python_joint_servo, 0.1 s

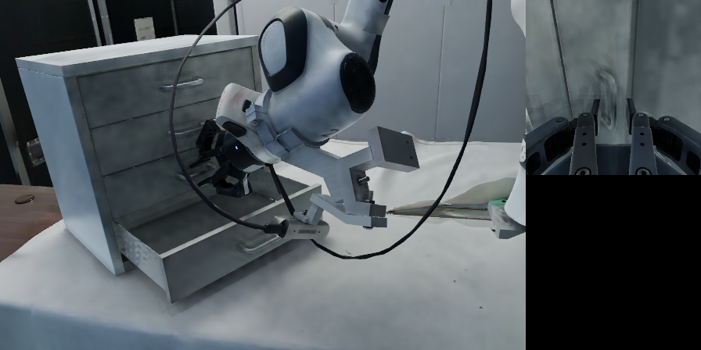R joints 24 16 -2 -138 -121 137 71, 572 117 138, 81 -31 -50, -42 28 -86, 31. Camera 243 750 409, 30 -88 -38, -95 -29 -8
arm.servo_j([0.420, 0.280, -0.041, -2.415, -2.117, 2.388, 1.233])
arm.gripper.move(0.031)

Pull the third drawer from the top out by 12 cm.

arm.servo_j([0.420, 0.280, -0.041, -2.415, -2.119, 2.390, 1.233])
arm.gripper.move(0.028)
